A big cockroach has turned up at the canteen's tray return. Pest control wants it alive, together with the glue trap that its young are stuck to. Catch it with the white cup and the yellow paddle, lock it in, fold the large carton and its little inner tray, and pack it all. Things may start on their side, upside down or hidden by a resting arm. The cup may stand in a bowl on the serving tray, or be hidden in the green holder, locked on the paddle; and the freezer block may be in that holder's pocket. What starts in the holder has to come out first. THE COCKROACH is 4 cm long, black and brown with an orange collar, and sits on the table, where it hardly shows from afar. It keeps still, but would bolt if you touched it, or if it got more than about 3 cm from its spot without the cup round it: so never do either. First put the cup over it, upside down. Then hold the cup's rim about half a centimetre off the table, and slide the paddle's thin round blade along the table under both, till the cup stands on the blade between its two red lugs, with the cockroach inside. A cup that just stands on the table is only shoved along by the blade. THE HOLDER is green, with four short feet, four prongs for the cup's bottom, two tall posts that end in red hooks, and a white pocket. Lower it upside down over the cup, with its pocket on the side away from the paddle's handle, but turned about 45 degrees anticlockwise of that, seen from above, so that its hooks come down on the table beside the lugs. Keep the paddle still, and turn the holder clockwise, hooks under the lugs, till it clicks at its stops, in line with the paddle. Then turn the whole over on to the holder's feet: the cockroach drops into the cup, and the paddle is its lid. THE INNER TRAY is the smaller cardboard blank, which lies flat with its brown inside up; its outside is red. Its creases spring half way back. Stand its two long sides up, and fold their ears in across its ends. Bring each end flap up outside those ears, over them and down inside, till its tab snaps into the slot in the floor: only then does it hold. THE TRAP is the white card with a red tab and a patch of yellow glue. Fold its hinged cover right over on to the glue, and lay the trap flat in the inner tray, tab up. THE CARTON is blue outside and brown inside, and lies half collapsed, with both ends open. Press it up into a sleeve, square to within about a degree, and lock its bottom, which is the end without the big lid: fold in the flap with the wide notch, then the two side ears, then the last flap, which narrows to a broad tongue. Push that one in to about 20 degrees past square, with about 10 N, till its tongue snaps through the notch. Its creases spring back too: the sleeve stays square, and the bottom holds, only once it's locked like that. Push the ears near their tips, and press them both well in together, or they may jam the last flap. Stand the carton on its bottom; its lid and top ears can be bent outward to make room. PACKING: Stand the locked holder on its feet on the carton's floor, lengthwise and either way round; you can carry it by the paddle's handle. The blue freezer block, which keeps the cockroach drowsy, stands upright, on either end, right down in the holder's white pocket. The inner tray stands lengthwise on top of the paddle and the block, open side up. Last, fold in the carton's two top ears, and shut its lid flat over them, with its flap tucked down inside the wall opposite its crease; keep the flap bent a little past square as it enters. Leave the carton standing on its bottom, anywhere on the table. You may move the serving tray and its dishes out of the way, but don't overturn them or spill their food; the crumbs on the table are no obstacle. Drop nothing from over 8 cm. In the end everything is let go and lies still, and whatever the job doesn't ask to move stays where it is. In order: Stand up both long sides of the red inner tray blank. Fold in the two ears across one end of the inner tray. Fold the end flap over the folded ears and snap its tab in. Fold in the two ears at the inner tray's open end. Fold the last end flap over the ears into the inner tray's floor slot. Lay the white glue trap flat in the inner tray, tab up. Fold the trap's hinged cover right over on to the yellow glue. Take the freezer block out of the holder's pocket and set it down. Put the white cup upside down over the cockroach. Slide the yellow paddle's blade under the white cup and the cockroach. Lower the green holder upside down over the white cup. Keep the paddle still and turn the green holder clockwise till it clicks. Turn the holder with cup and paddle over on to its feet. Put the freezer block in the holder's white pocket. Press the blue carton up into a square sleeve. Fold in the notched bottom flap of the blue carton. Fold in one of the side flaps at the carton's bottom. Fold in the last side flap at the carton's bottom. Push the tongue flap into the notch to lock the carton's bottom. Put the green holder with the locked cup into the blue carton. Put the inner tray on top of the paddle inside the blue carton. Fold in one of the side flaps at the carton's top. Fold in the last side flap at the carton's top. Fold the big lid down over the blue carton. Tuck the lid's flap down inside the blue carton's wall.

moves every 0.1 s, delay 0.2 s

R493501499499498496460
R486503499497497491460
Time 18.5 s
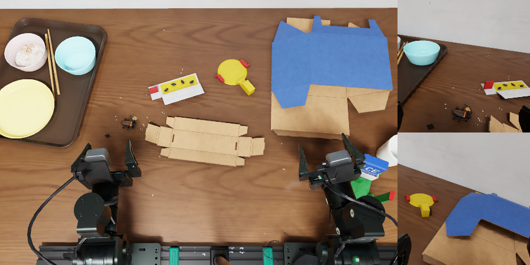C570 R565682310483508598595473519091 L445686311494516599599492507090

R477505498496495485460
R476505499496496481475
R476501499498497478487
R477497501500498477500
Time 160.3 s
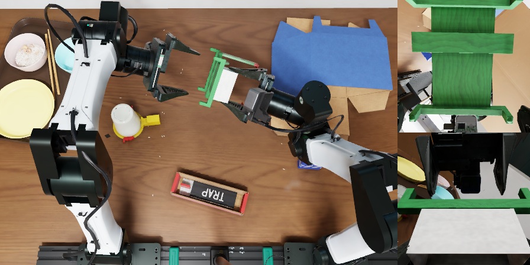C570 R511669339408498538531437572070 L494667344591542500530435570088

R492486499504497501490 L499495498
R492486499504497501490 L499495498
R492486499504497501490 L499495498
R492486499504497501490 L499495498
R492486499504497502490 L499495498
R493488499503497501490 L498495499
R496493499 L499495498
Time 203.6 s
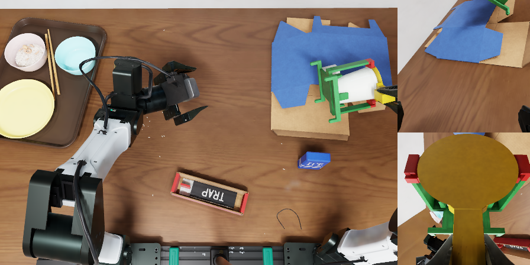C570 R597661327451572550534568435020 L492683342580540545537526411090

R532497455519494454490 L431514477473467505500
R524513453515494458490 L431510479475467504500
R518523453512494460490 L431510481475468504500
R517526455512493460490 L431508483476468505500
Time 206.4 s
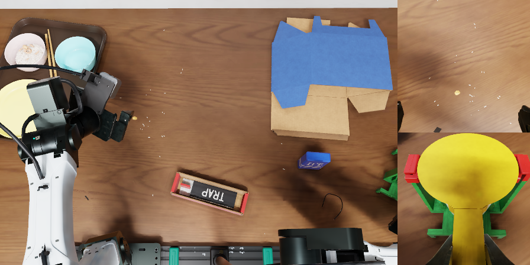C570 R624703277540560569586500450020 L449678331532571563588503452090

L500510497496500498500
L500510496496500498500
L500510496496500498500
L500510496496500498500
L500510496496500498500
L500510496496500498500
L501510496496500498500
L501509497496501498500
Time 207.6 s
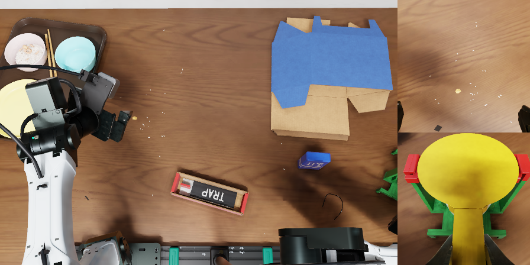C570 R624703277540559570586501449020 L448679331532571563588502453090

L503506498498501498500
L503507497498501498500
L503507497498501498500
L503507498498501498500
L503507497498501498500
L503506497498501498500
L503507497498501498500
R500500500500500500540 L503506498498501498500
R500500500500500500540 L503506497498501498500
R500500501500500499540 L503506497498501498500
R500499501500500499531 L503507497498501498500
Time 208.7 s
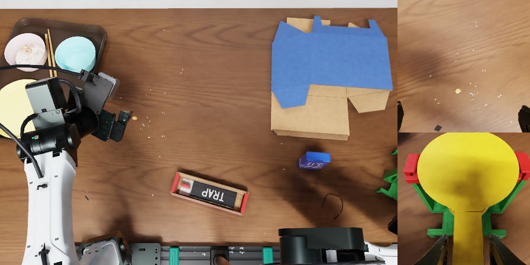C570 R624703277540559570586501449057 L448679331532571562588502453090

R500499501500500500524 L503507498498501498500
R500497501500500499509 L503506497498501498500
R501497501 L503507497498501498500
R501498500 L503507498498501498500
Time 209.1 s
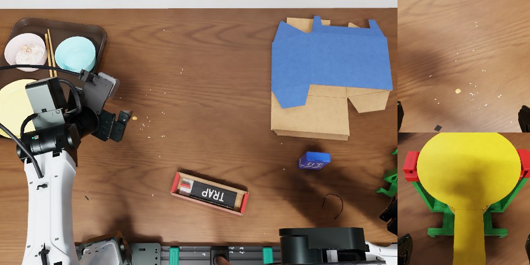C570 R624704277540559570586501449088 L448679331532571562588502453090

R500498500 L503507497498501498500
R500498501 L503507497498501498500
R500498501 L502506497498501498500
R501498500 L503506498498501498500
R501498500 L503506498498501498500
R496493494 L503506497498501498500
R492488488500500500500 L503506497498501498500
R488474482 L503506498498501498500
R490459480500496493500 L503507498498501498500
R500456500496492488500 L503507497498501498500
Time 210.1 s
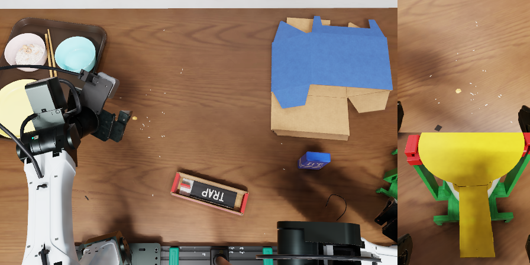C570 R619705274538563568584509446088 L448679331532571563588502453090

R508461522493488486500 L503506497498501498500
R506469535492490492500 L503507498498501498500
R504476535492497500500 L503506498498501498500
R499483531490501505500 L503507497498501498500
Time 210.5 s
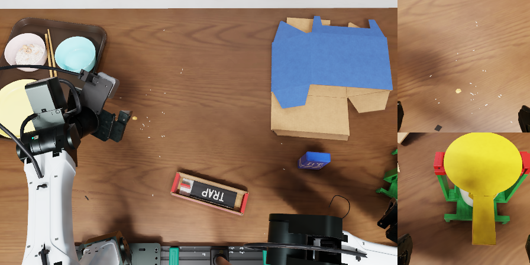C570 R617695277535563570590497457088 L448679331532571563588502453090

R495488529488502507500 L503507497498501498500
R487490524487502505500 L503506497498501498500
R480491520486501503500 L503507497498501498500
R470495515484500502500 L503506498498501498500
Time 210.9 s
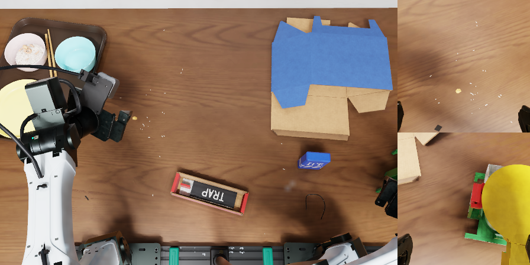C570 R613693288525571566594499466088 L448679331532571563588502453090

R466499513482500502500 L503507497498501498500
R464500512482500501500 L503506497498501498500
R464498513483500499500 L503507498498501498500
R463498514484500499500 L503507498498501498500
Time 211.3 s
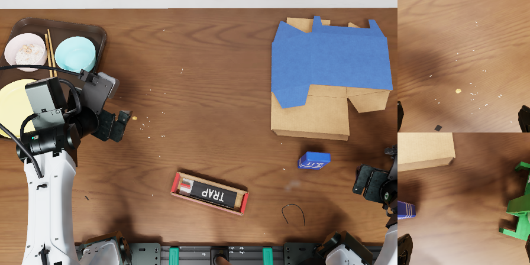C570 R598695294512584552598499478088 L448679331532571563588502453090

R462497516486500499500 L503506497498501498500
R461496518487500500500 L503507497498501498500
R458496520488500501500 L503506498498501498500
R470491519494502501500 L503506497498501498500
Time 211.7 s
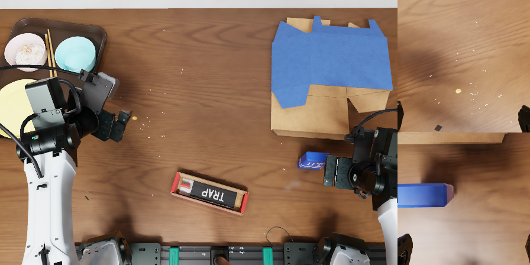C570 R581699298504595532600499491088 L448679331532571563588502453090

R482488516499503500500 L503506498498501498500
R493487511502504499500 L503507497498501498500
R497488508502503499500 L503506497498501498500
R500489507502502498500 L503507497498501498500
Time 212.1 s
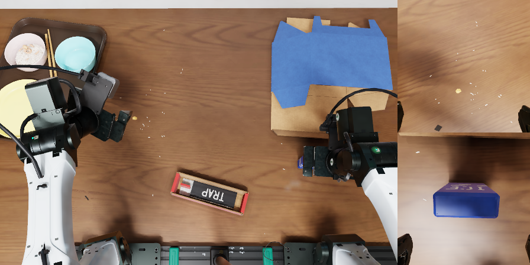C570 R571701302501598522600501494088 L448679331532571563588502453090

R500488507503501498500 L503507498498501498500
R500488507503501498500 L503507497498501498500
R500489507503501498500 L503506497498501498500
R500488507503500498500 L503506498498501498500
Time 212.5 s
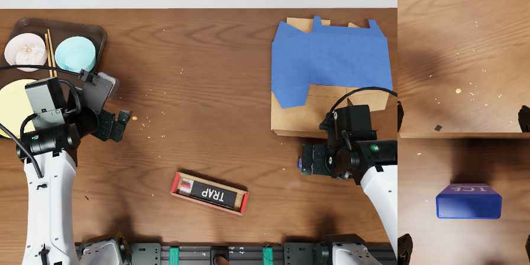C570 R571701302501598521600501492088 L448679331532571563588502453090

R500489507503500498500 L503507498498501498500
R500489507503500498500 L503506497498501498500
R500489506503500498500 L503507497498501498500
R500489506503500498500 L503507498498501498500
R500489507503500498500 L503507498498501498500
R500489507503500498500 L503507497498501498500
R500489506503500498500 L503507497498501498500
R500489506503500498500 L503507497498501498500
R500489507503500498500 L503507497498501498500
R500489507503500498500 L503507497498501498500
R500489506503500498500 L503506498498501498500
R500489506503500498500 L503506498
R500489507503500498500 L502505498
R500489507503500498500 L502505498
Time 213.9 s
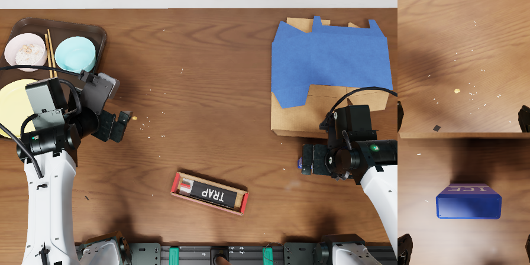C570 R571701302501598521600501492088 L448679331533571562588501452090

R500489506503500498500 L501505498
R500489506503500498500 L501505498
R500489507503500498500 L501505499
R500489506503500498500 L501505498
R500492507503500498500 L501505498
R500495508503500497500 L501505499
R500500512503500497500 L501505499
R501505515504500496500 L501505498
R501512512502500496500 L501505498
R502519507500500497500 L501505498
R501520507500500497500 L501505499
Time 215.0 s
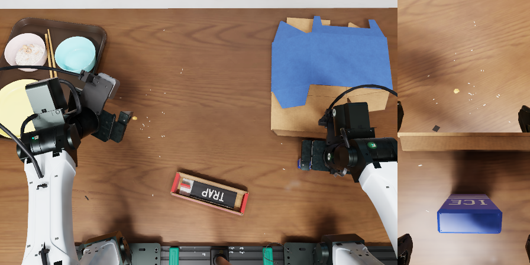C570 R571702306502597525600500492088 L448679331533571562588501452090

R501518510 L501505499
R501517505500500498500 L501504499
R500518498498500499500 L501503499
R500512495 L501503499
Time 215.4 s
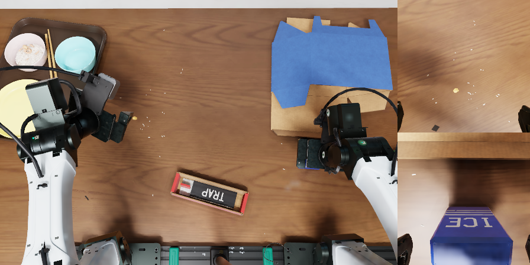C570 R571709309502597525600500492088 L448680330533571562588501452090

R499505498 L501503499
R499500502 L501503499
R499499502 L501503499
R499499502 L501503499
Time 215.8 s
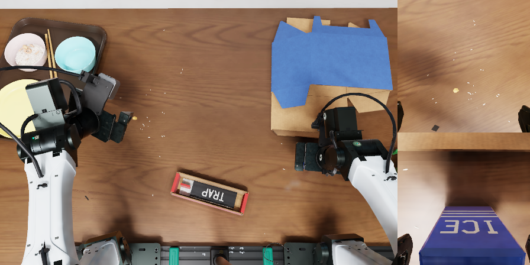C570 R571713307502597523600500492088 L448680330533571562588500452090

R499499502 L501503499
R499499502 L501502500
R499499502
R499499502
R500499501
hold
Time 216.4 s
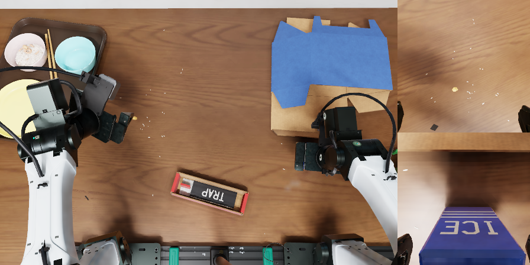C570 R571713307502597523600500492088 L448681330533572561588500452090

R500499501
hold
hold
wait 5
R500497502501500500460
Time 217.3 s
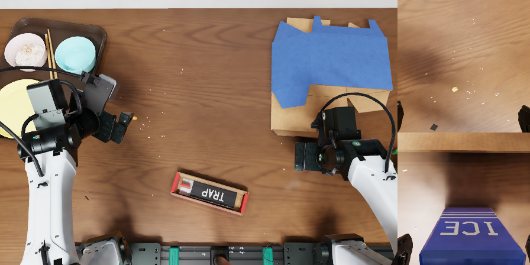C570 R571713307503597523600499492088 L448681330533572561588500452090

R500496503502500501460
R500496503502500501479
R499497503501500501487
R499497503501500501487
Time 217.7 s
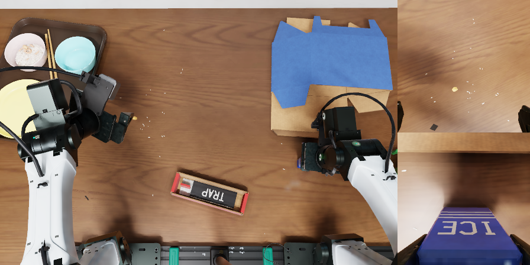C570 R571713307503597523600499492060 L448681330533572561588500452090

R499496503501500501487
R499482506503500501490
R499468509505500501490
R512457514505502499490
R525450521505505498490
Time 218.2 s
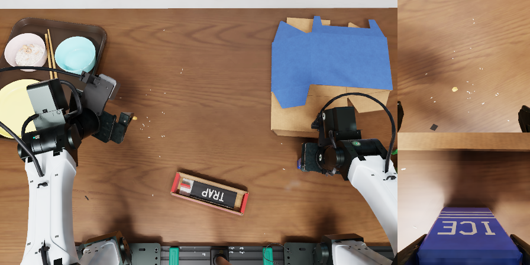C570 R572712307503598521600498492060 L448681330533572561588500452090

R544455524503508495490
R557462525502509493490
R564468525500509491490
R566469523499508490490
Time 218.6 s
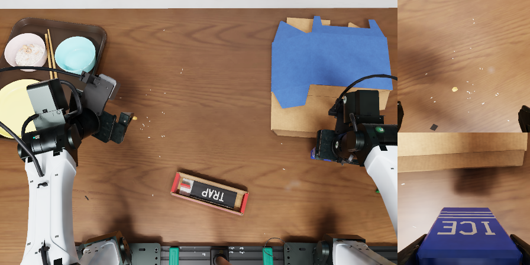C570 R580700312507597523599497484060 L448681330533572561588500452090

R566468523499508490490
R567467521499508490490
R568467519498509490490
R569467518498509490490
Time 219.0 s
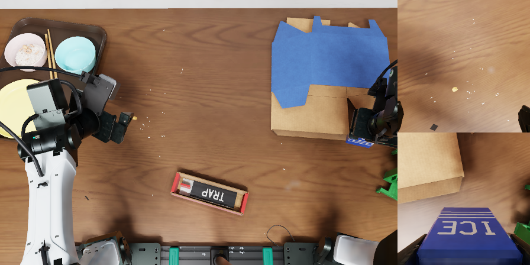C570 R603691320519597518594487470060 L448681330533572561588500452090

R570470507498510489490
R571473495498510489490
R564479472497510490490
R558485456497509490490
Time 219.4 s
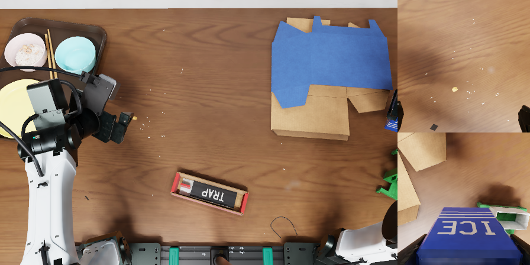C570 R621684324528595514589480460060 L448681330533572561588500452090

R543498457497505493490
R530507463497503494490
R513515476498500497490
R504519484498499499490
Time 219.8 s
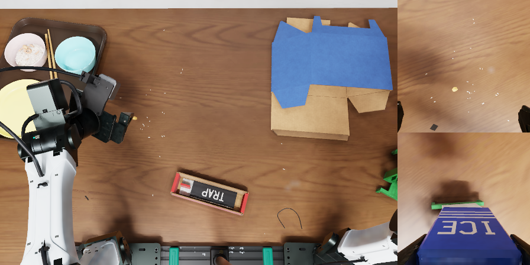C570 R639684314536593507582472451060 L448681330533572561588500452090

R501513489
R501506491
R503498493
R503494494
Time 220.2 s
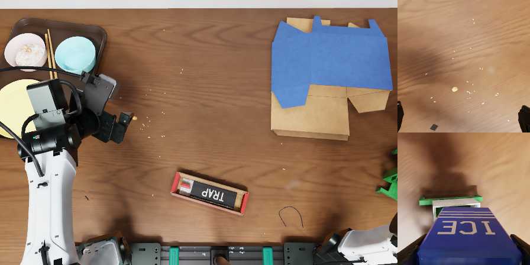C570 R639692310535594504583471452060 L448681330533572561588500452090

R504490495
R505490495
R505490495
R505490495
R504490495
R504490495
R503491496
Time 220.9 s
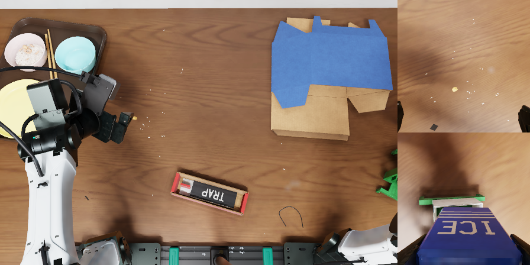C570 R639693309535594504583471452060 L448681330533572561588500452090

R503494497
R503494497
R503494497
R503494497
R503494497
R503494497
R502495497
R501496498
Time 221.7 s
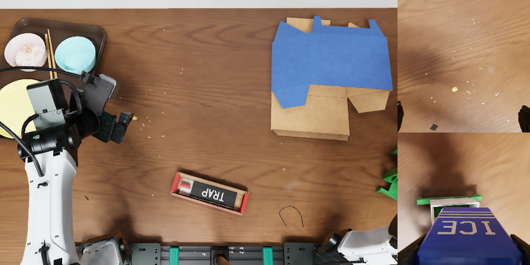C570 R640692309536593505583471452060 L448681330533572561588500452090

R501498499
hold
hold
R500507498497499502490
